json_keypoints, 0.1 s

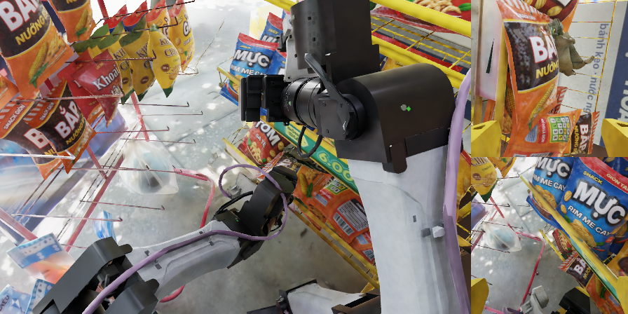R 253 -141 989, 81 -4 -58, -9 -99 -7, 94. L 257 -182 704, 67 -58 -47, 35 -32 88, 73. Camera -81 12 1272, 62 -14 -77, -21 -98 1
{"right": {"points": [155.6, -136.2, 1058.6, 258.5, -83.8, 992.7, 247.6, -197.4, 984.8]}, "left": {"points": [177.1, -112.4, 760.7, 273.5, -196.4, 745.5, 241.0, -166.8, 663.0]}}

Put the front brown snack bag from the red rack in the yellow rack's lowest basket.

{"right": {"points": [155.6, -136.4, 1058.7, 258.4, -83.8, 992.9, 247.8, -197.4, 984.9]}, "left": {"points": [177.0, -112.3, 763.5, 273.2, -196.7, 749.3, 241.2, -167.7, 666.6]}}
